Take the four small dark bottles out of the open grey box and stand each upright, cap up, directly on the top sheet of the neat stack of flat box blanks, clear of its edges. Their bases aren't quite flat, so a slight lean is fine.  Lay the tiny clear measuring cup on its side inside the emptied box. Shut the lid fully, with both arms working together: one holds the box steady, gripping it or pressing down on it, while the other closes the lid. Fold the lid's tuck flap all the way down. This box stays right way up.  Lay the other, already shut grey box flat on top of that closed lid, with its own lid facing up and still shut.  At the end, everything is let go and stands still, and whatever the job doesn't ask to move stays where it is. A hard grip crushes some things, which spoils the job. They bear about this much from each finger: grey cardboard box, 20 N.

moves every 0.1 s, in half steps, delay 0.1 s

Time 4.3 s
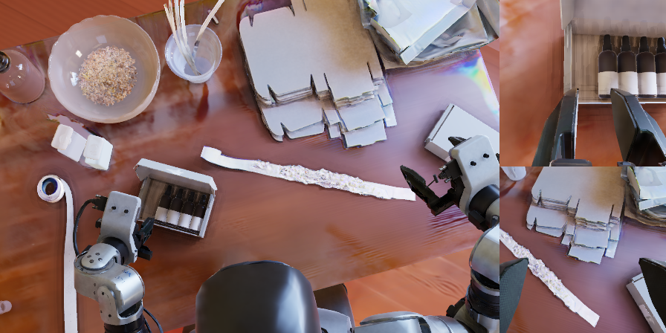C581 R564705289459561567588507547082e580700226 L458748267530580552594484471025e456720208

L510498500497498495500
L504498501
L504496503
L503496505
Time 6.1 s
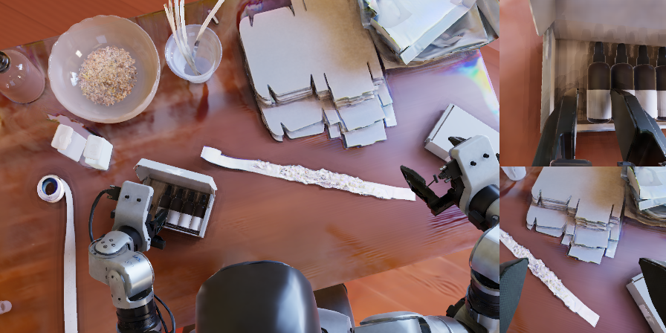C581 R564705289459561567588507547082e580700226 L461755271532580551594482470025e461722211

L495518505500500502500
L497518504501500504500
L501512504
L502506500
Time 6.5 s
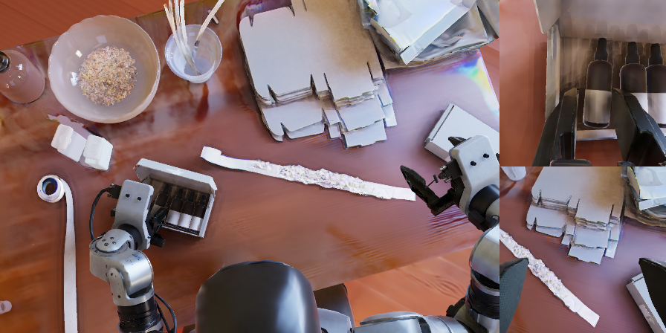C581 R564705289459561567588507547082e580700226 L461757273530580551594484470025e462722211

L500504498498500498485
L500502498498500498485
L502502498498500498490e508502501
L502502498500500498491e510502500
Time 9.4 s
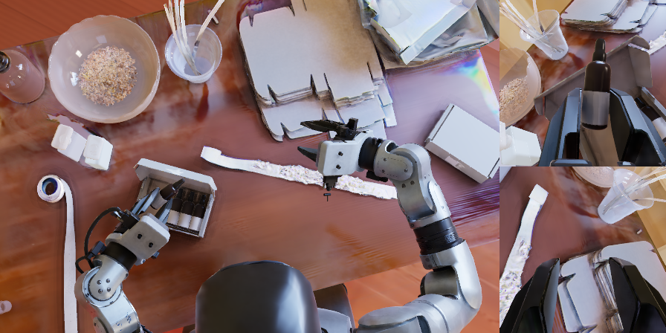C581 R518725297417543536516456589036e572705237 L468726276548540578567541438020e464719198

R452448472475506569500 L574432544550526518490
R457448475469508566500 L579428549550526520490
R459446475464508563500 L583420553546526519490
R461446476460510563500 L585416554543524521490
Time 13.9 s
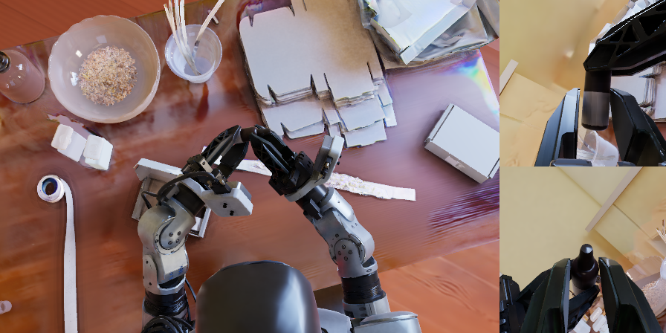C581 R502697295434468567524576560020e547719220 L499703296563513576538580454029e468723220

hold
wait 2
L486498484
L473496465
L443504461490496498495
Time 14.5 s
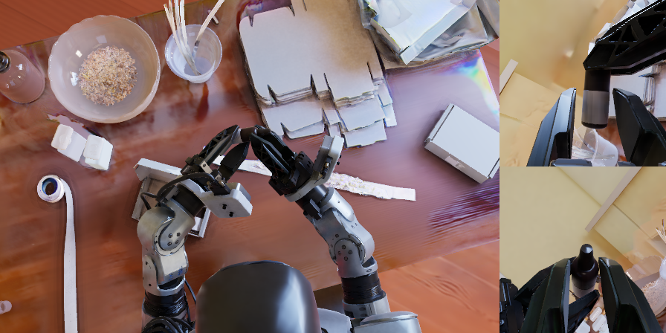C581 R502698295434468568525576560020e547719220 L498703294563514576538580454029e467723219

L426512468483490495495
R520514503500502488490 L403538473469480491500
R540528504499504478490 L391558473457472489500
R566544508499506465490 L394574465449468488500
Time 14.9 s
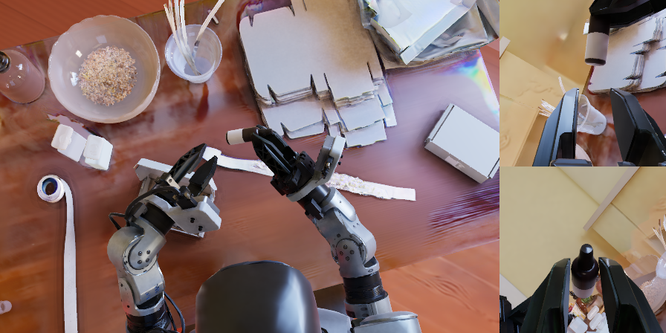C581 R505701296433473569530575559020e550718220 L482710288556526579545570445024e463722211

R579548510500508460490 L403578461445464487500
R585554515501510456490 L420584455443464487500
R584558519501512456490 L432584453443464487500
R583562527501514454490 L447584451444462485500
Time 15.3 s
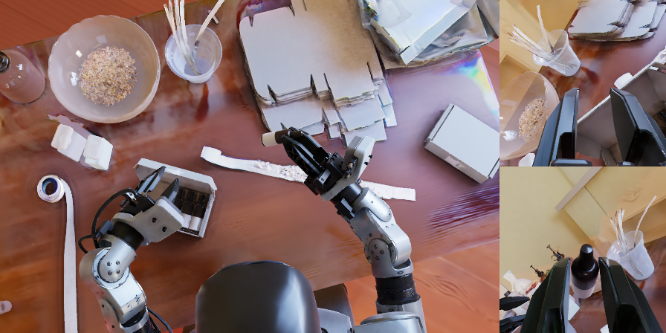C581 R518710297431491572551564557020e559716219 L468724281543548576562545436024e462721205

R582562533501516454490 L455580452444460483500
R578560543503520454490 L471574455447460480500
R573560550503524456490 L481572455447460478500
R563556560502528458490 L492566458449458474500
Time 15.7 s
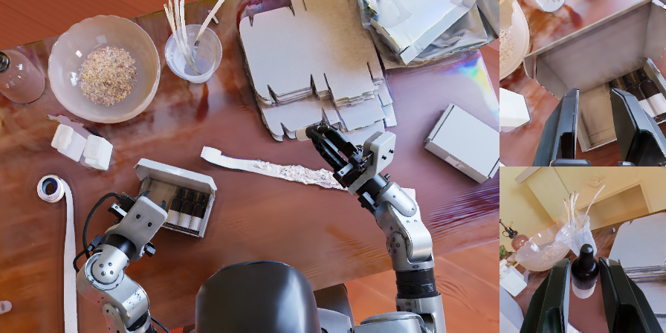C581 R529721303438509578572547551020e563714222 L462737273534567566580516442024e463721204

R558556570501532458490 L500560464452456472500
R545548578500534462490 L507546471458458473500e489502519
R536544582497538465490 L512538476463462476500e485500520
R529536585497542469490e456508560 L511526481473472482500
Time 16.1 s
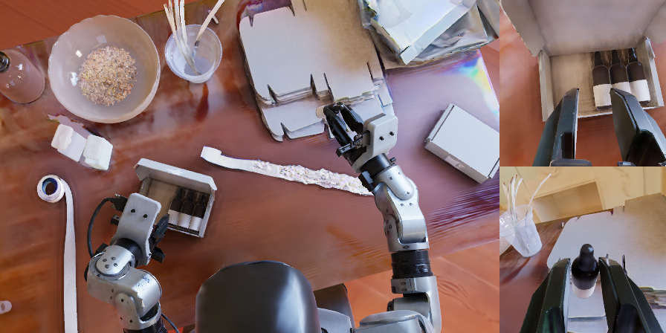C581 R535729315455520587587532538020e561715229 L463745268531576557591493460024e464722207

R527530589495544469490e451502567 L508518487480478487500
R535520590490542470490 L500510490489486494500
R547514590487542470490 L499506494494492497500
R560508582480538471490 L497504495
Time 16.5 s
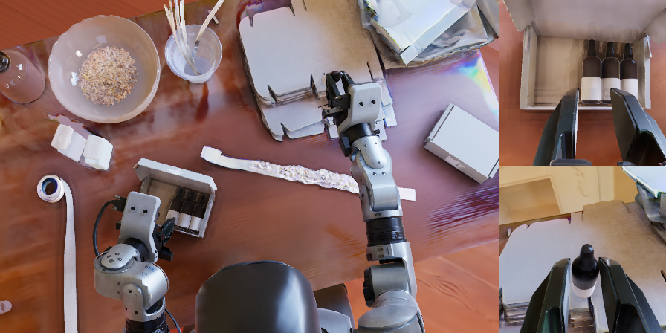C581 R537733331480528594597517516020e553714241 L465747267531579552594482471024e462722209

R571504576474532470490 L495504495
R567508551477522476490 L495504495
R554516529482514485490 L495504495
R533512511491506493490 L494502497
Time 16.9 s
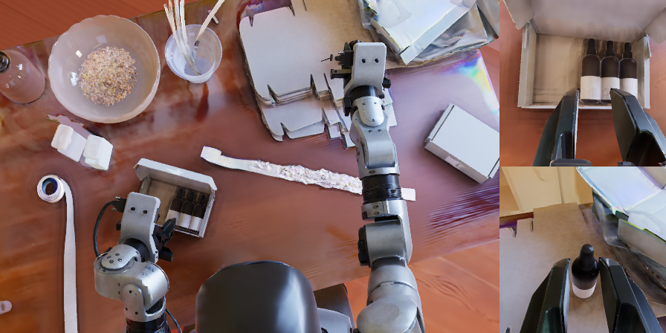C581 R547736343501543590600501498020e551707255 L466748266531579552594481472024e462722209

R517498509 L496502497
R509486509
R507486507
R507486507
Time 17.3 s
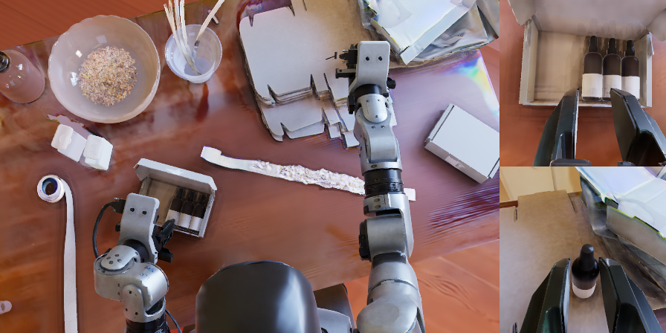C581 R548737343502545589600500497020e551706256 L465748266531580552594481473024e462722209

R507486507
R505486507
R503488507
R501492504
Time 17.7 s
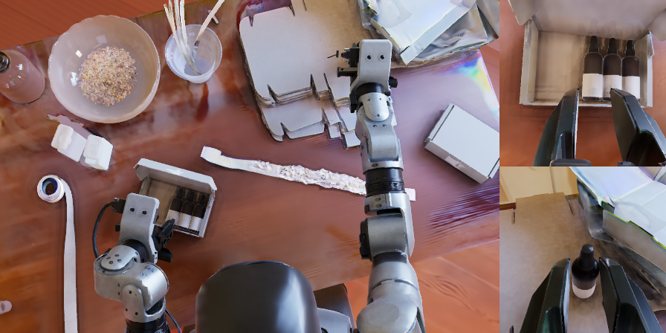C581 R549736344503544590600499497020e551705256 L465748266531580552594481473024e462722209

R500496502
hold
hold
R500508502498500502490 L504512511500502500500
R502516502494500501490 L509526520
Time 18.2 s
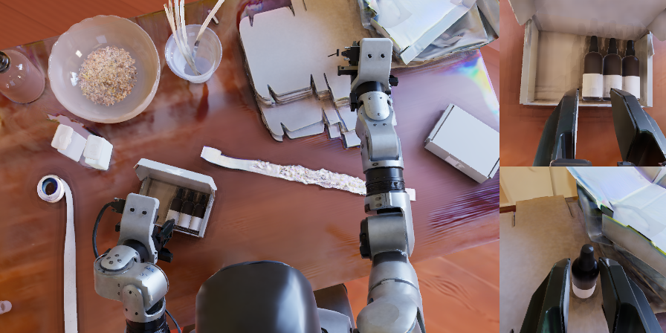C581 R549735344503544590600499497020e551705257 L465748266530580552594482473024e464722209

R502518500 L511532522500504500500
R502518498 L509530520
R500512498 L504522515
R500514498 L502518512
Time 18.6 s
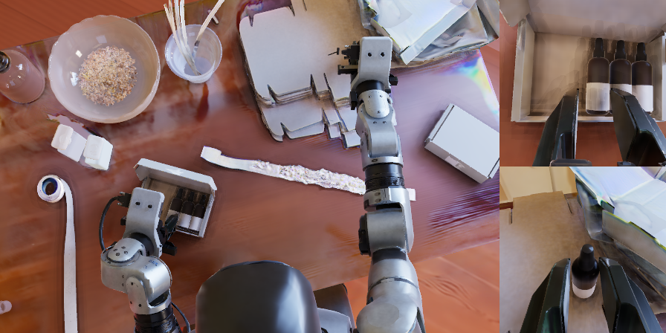C581 R549737345503545589600500497020e550704258 L466754269530581551594482472024e467723210

R499512496 L500512510
R499512496 L498514510
R499512496 L497514508500502500500
R499512494 L499514506502502502500
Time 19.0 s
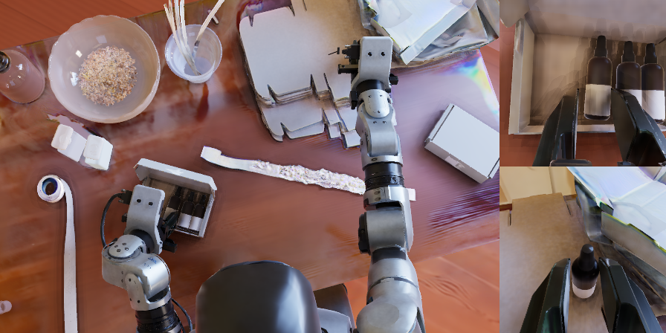C581 R550737345503545589600500497020e550703258 L465757270530581551594483472024e469723210

R499512494 L503508505
R499512494 L504504503
R499512494 L506500503500502498486
R499510496 L506500501500500498486
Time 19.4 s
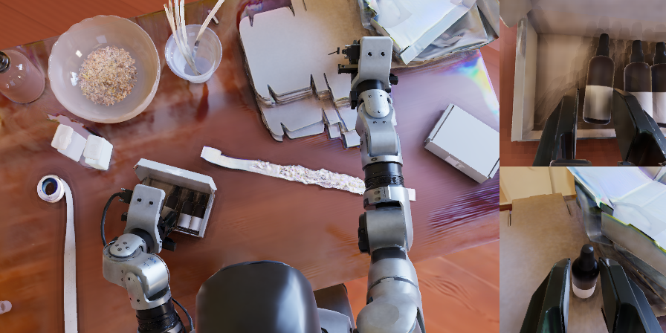C581 R550737345503544590600500497020e550703258 L465758271529581552594485471023e469723210

R499510496 L506500501500500498490
R499510496 L506500501500500498490
R499508496 L504500501500502498490
R499508496 L504500501
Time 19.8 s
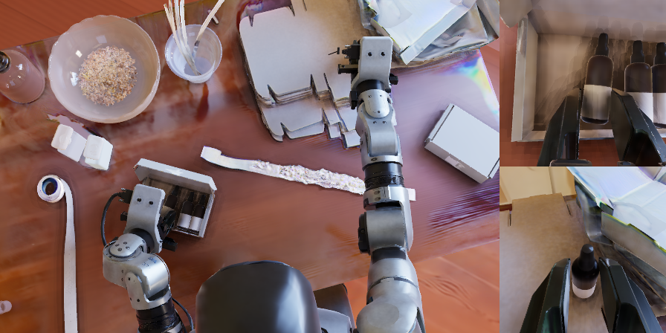C581 R550737345503544590600500497020e550703258 L465758271529581552595485471021e469723210

R499508496
R499508496
R499508496
R499508496
R499508496
R498506498
R499506496
R499508496
R498506498
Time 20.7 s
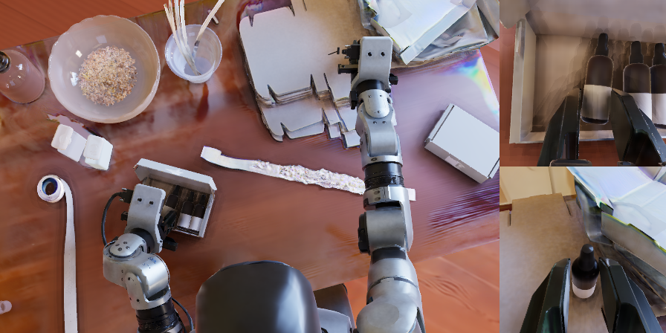C581 R550737345503544590600500497020e550703258 L465758271529580552594484471021e469723210

R500500498 L500480500
R500492500 L500460500
R500494500 L497442495
R502494500 L494438489
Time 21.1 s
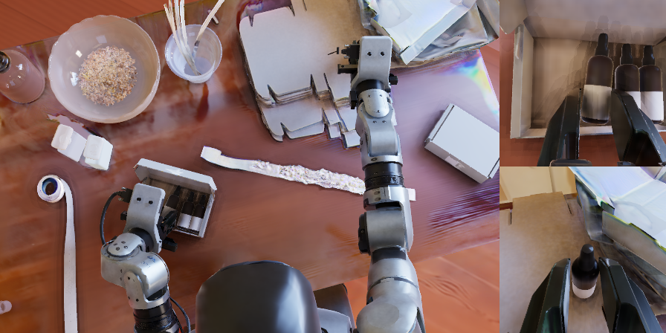C581 R549737345503546589600499497020e550704258 L466754270531580551594482470021e466723211

R502494502502502500520 L486446474505504505490
R502494502502502500520 L478454462511512510490
R503490505504502501513 L474464470518524515490
R504474513510500500500 L472466486525534520490
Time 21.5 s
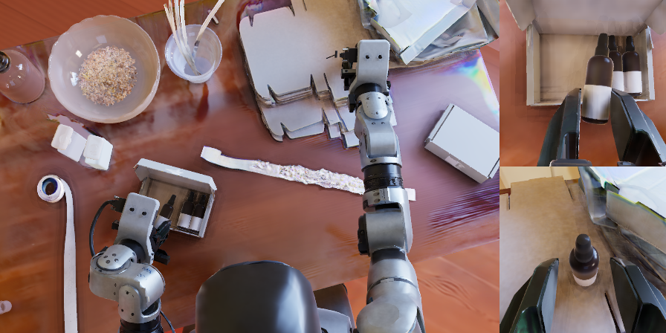C581 R549740343503549587600499497038e550704258 L462746264531580551592488463021e459721207

R502476512508500501500 L477462503531540521490
R500480510506500501500 L480460509533540521490e479482464
R500478488 L487452520537538522490e474484474
R500472464 L494448525540538518490
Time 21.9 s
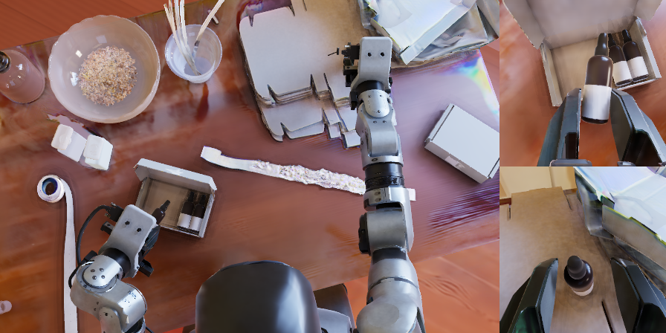C581 R550737344503547588600500497038e551705256 L459740265535575556580506441021e458719201

R496466447504498501500 L503444535542534515490
R489462444 L506442539542532517490
R457488437517488509500 L515438549544528515490
R428516430526478516500 L522432554547526513490e482500524
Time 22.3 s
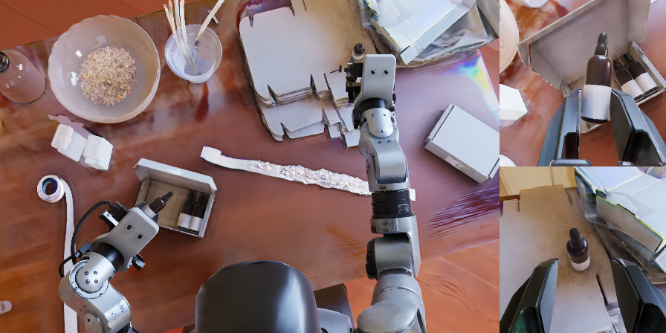C581 R548734333502545589600501498038e554712245 L461731272543563565566528430021e455718201

R412510415536470526500 L535430560547522509490e485502530
R411484407541466533500 L545430564547522507490
R419456398540464541500 L562428568550522506490
R423440395535462548500 L570430568550520506490
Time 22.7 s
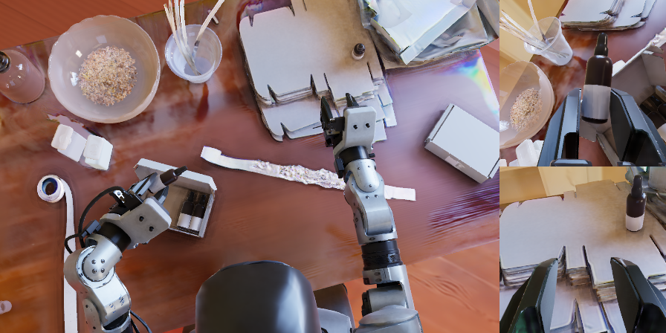C581 R534736315478525594597518518038e553717227 L469718283550544574554551433021e454719208

R431426398528462555500 L585434566550518506490
R434420403521462558500 L593438563550516506490
R439416412513460559500 L608450547545518507490
R442414418509460558500 L614460534543518511490
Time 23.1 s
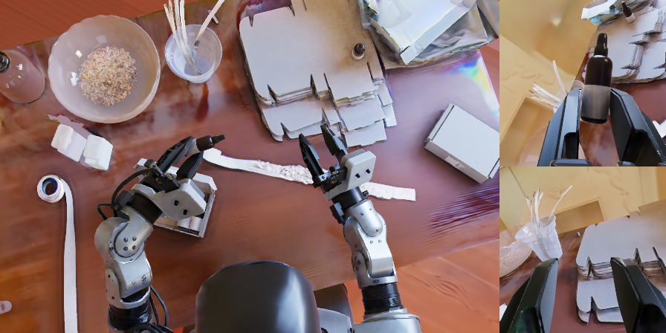C581 R525725300455503589582540540038e553717214 L484708294558525577547567443021e457721217

R443412435501458559500e496494471 L595474517531514511490
R443414449495458558500e496498489 L570484507523510510490
R447422474490460551500 L536490502513504506490
R449434492487464545500 L514490502510502504490
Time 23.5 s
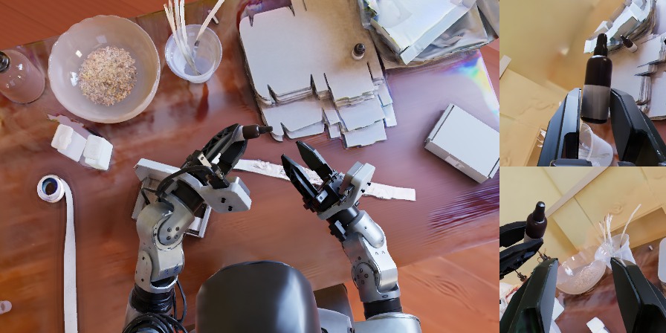C581 R515709291437482576552562558038e553716211 L499705297564516575538578450021e461721222

R459454506487474534500 L502490502506498501490
R470474510486482524500 L500488502506498501490
R487494506488490512500 L497490504
R496508501489496506500 L497490504
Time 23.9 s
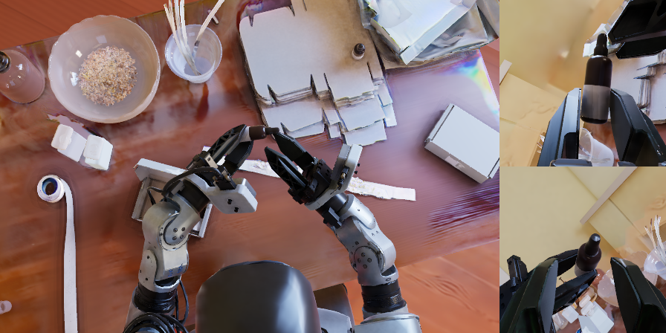C581 R508699292430472566529573562038e553717217 L501705297564516575537579451021e461722222

R502512498491500503500 L498490502
R502510498 L498494502
R502510498 L498496500
R502510498
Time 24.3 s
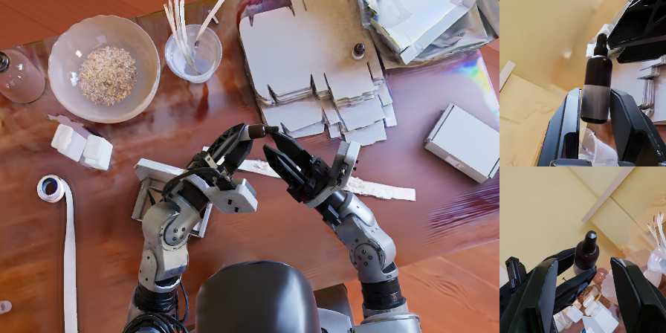C581 R508699292430472566528574561038e553718218 L500704297564515575537580453021e461722222

R502508498
R500506500
hold
hold
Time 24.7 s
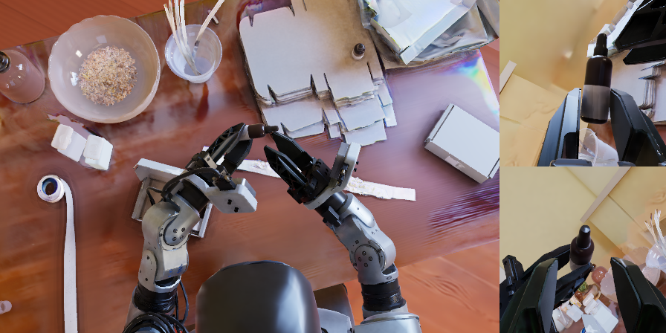C581 R508700292430473567528575560038e553718217 L500703297564514576537580453021e461722222

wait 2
R495496503501502506500
R493490507502504512500
R490488513502504514500
R486488514502504512500
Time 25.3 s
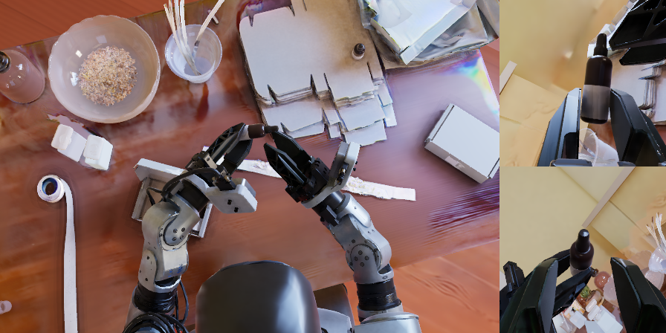C581 R508699293433470568525577559038e551718218 L500703297564514576537580453021e461722222

R483490516501502506500
R481490517
R486496512500500498472
R491500505500500500472
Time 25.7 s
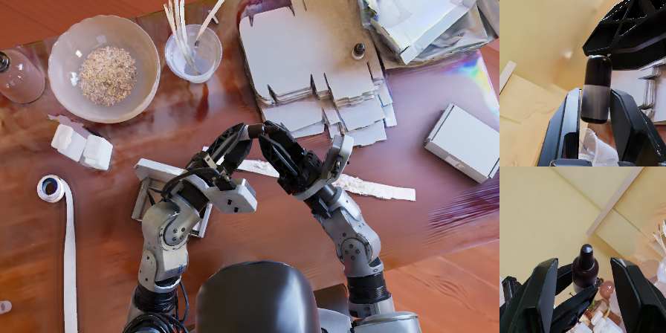C581 R506697296436466569523577559032e548719220 L500703297564514576537580453021e461722222

R496502499500500500484
R496500499500500498491
R496500499500500498491
R496500499500500498491
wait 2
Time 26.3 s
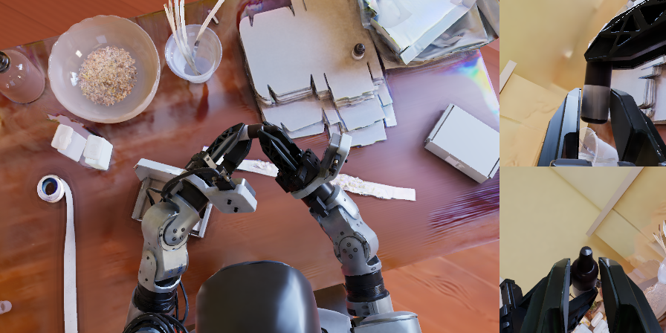C581 R505697297436466569523578559020e548719220 L500703297564514576537580453021e461722222

hold
hold
L502498500500500500514
L502498500500500500508
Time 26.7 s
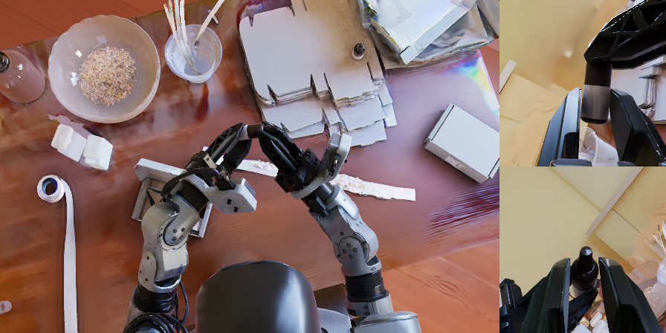C581 R505697297436467569523577559020e548719220 L500703297564514576537580453022e461722222

hold
R504496501
R504496501
R504496501
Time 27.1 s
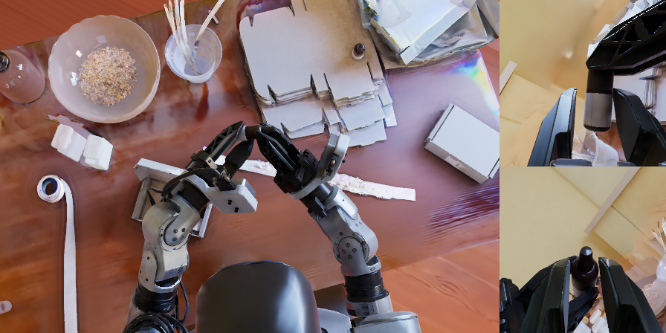C581 R504698296435468569524577559020e547719220 L500703297564514576537580454028e461722222

hold
L484498483
L471494465
L454496444506494489500
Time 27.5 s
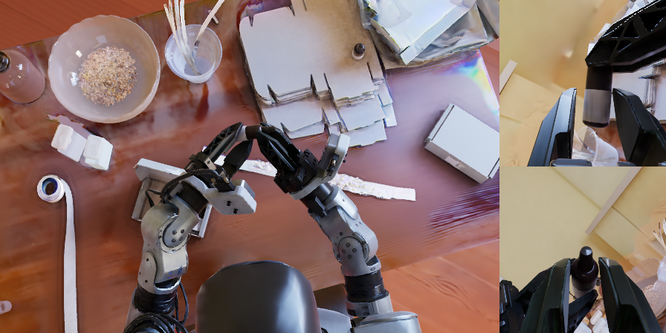C581 R504697296435467569523577559020e548719220 L498703294563515576537580453028e461721217

L446498433511488479500
R520514501500502490490 L429504420508484463500
R538530502497504479490 L421502411504484450500
R556548507495506465490 L422504419489488442500
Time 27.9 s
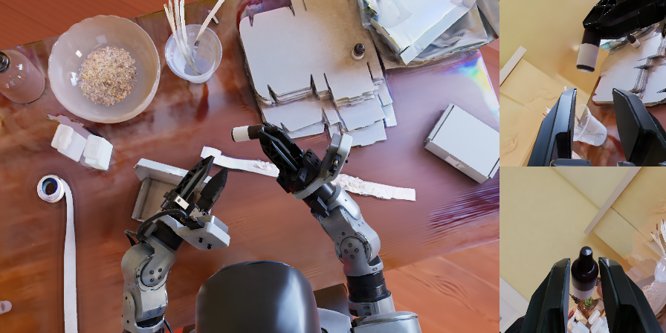C581 R507700296434471569528576559020e550718220 L487707281557504582556571458028e460718199

R565556512494508459490 L426506432477494442500
R568562519495512455490 L437512448462500446500
R567566525495514453490 L444520455453502448500
R562568534495518453490 L453524464447502453500
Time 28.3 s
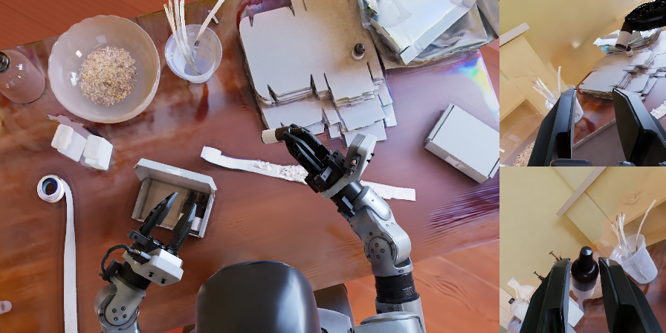C581 R517709299433489573549567555020e558716220 L476710270556502583575541448028e458710185

R559568539496520451490 L458528469444502457500
R549566550497524453490 L464534474439500464500
R546564558497526453490 L465538476434496468500
R536560566497528453490 L471544481431492473500
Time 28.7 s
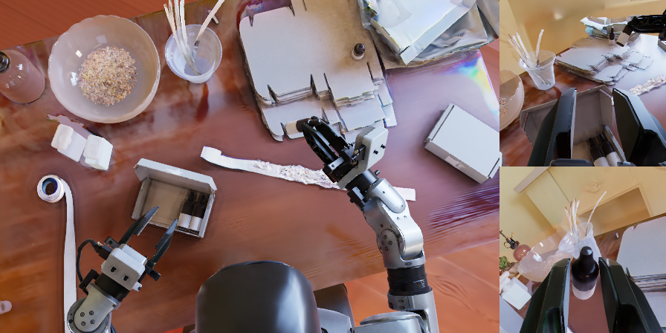C581 R525719306441507581571552547020e560715224 L470715266559518578579504439028e451705183

R528560569495530455490 L474548484430490479500
R523554576495532457490 L480558487429484487500
R520552580493534456490 L483564489430482493500
R519544586490536458490 L493580493432478508500
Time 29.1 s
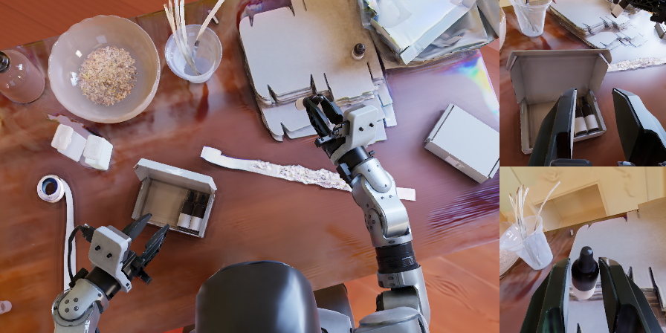C581 R526726318457520588587536535020e558715232 L467723264557540572582477448028e444701186

R521542586488536458490 L499592496434476518500e462510565
R529536585484534459490 L511602494443480528500e479526568
R541532585480534458490 L520604491452484533500
R551522573480526462490 L520586491467492529500
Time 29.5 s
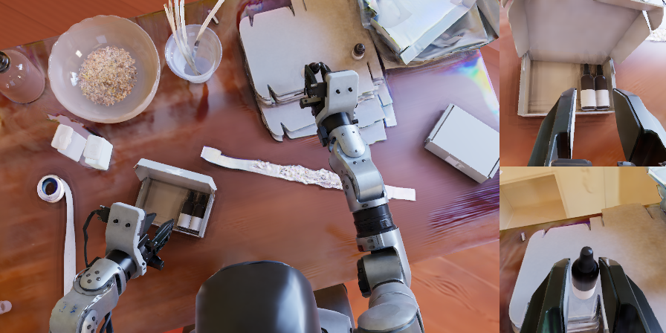C581 R528730334480532592597516516020e551713245 L467737266541568561591474468028e438704198

R562518558477520466490 L516570488476498525500
R554524533483514477490 L504542486486500514500
R534528515490510488490 L497522491491498507500
R519524505497504493490 L491510495495498503500
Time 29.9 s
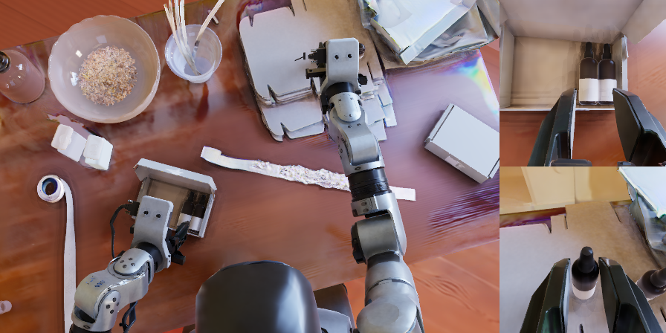C581 R535736343496546589600501504020e548706256 L471747265532579552594481471028e440710204

R509508507 L491506495
R507502505 L493504495
R508506503 L492504497
R506508503 L494502501
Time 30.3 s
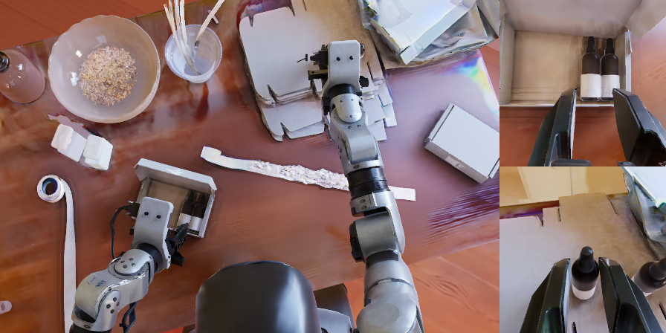C581 R536736343496544590600501504020e547706257 L470747264532580552594481471028e440710204

R506510503 L494502499
R506510501 L496500499e492492499
R506510499 Le492492499
R507510497
